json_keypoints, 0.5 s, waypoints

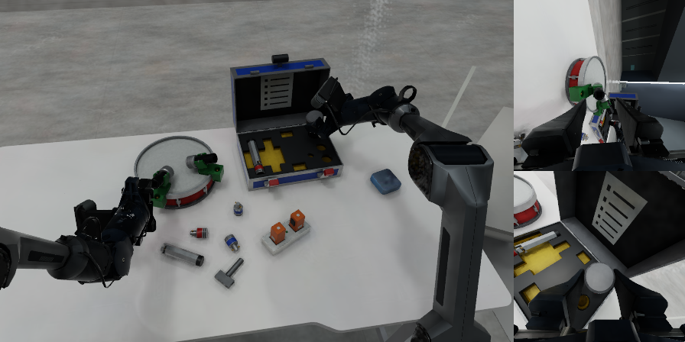R 582 -222 109, 58 49 -65, 75 -62 21, 46. L 359 189 124, 91 -12 -40, 38 -11 92, 48. Camera -107 13 723, 65 -8 -76, -10 -99 2
{"right": {"points": [512.2, -280.3, 186.5, 557.2, -201.2, 101.7, 606.9, -242.1, 115.4]}, "left": {"points": [249.5, 203.4, 171.3, 371.8, 185.0, 155.2, 345.5, 192.3, 92.5]}}

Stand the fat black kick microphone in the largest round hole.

{"right": {"points": [515.6, -283.0, 183.2, 581.4, -219.5, 104.9, 595.5, -235.5, 106.6]}, "left": {"points": [249.6, 203.5, 171.4, 372.0, 184.9, 155.7, 345.6, 192.2, 92.4]}}
